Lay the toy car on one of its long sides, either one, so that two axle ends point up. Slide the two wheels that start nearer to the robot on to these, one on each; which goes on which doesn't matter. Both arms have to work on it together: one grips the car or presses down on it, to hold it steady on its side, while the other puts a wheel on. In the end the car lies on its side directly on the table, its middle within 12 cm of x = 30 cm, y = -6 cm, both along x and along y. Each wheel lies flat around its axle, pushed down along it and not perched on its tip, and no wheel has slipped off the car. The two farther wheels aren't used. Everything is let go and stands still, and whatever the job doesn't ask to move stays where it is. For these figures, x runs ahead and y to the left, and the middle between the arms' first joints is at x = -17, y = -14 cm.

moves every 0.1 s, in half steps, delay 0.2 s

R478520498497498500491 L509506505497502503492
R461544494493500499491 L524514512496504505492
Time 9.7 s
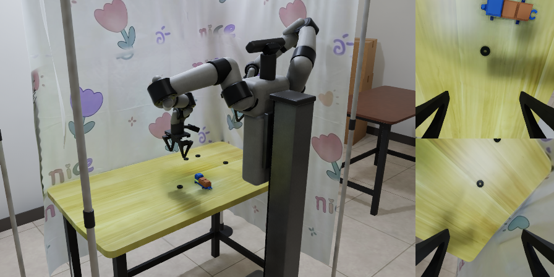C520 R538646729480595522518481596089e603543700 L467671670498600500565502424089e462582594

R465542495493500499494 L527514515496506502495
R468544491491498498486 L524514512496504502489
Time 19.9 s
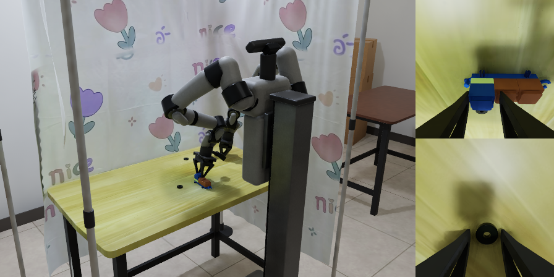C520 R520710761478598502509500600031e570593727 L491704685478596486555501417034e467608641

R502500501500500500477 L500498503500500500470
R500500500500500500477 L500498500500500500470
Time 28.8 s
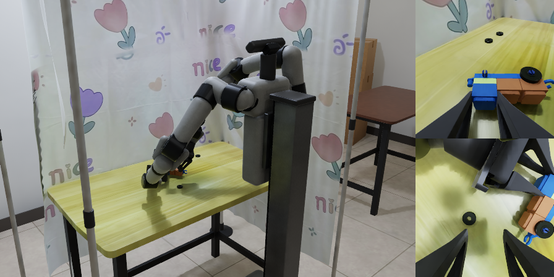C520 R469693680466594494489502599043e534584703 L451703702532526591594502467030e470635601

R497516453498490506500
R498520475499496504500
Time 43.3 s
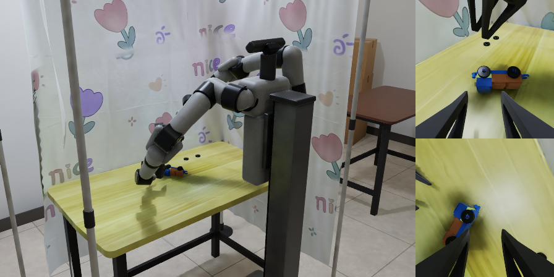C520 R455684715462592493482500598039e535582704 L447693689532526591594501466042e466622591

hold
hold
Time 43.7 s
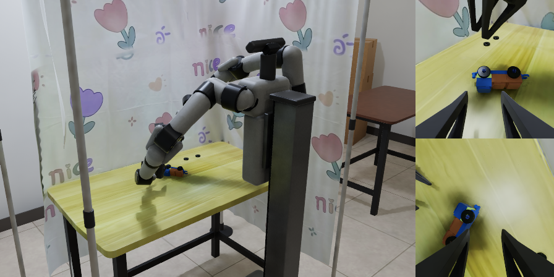C520 R455684715462592493482500598039e535582704 L447693689532526591594501466042e466622591

done
